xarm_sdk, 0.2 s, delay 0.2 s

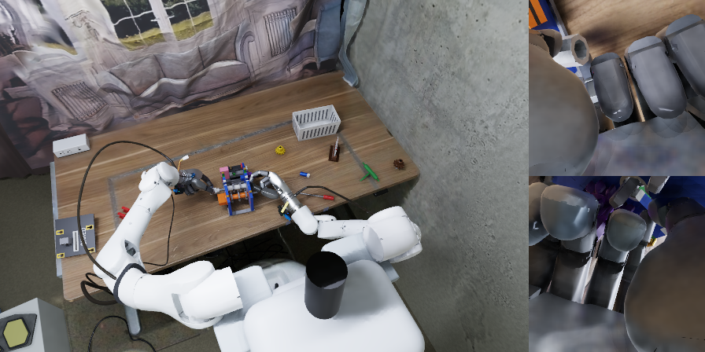R 510 -29 97, 38 92 -11, -92 39 1, 0, tips -40 -162 224, -40 -167 224, -8 -128 156, 13 -124 144, 20 -139 139. L 532 120 71, -53 -42 -73, 79 6 -61, 19, tips -50 157 223, -50 184 223, -16 144 139, 0 148 130, 17 150 127. Camera -195 170 1238, 52 -19 -83, -34 -94 0
right.set_servo_cartesian([509.5, -28.7, 96.5, 173.2, 83.5, -119.6])
right.set_gripper_position(0)
right.move_thumb(-40.0, -161.7, 224.4)
right.move_index(-40.1, -166.5, 224.1)
right.move_middle(-8.1, -128.0, 156.0)
right.move_ring(12.7, -124.2, 144.1)
right.move_little(20.2, -139.3, 139.1)
left.set_servo_cartesian([531.6, 120.1, 70.9, -140.1, 17.6, 108.5])
left.set_gripper_position(167)
left.move_thumb(-50.2, 157.1, 222.8)
left.move_index(-50.3, 184.5, 223.5)
left.move_middle(-16.4, 143.7, 138.7)
left.move_ring(0.4, 147.9, 129.7)
left.move_little(17.3, 150.3, 126.5)

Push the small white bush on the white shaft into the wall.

right.move_thumb(-40.0, -161.7, 224.5)
right.move_middle(-8.1, -128.0, 155.9)
left.set_servo_cartesian([527.7, 105.7, 70.5, -140.0, 17.7, 108.2])
left.set_gripper_position(0)
left.move_thumb(-50.4, 156.9, 222.9)
left.move_index(-50.2, 184.4, 223.5)
left.move_ring(0.4, 147.9, 129.8)
left.move_little(17.3, 150.3, 126.6)
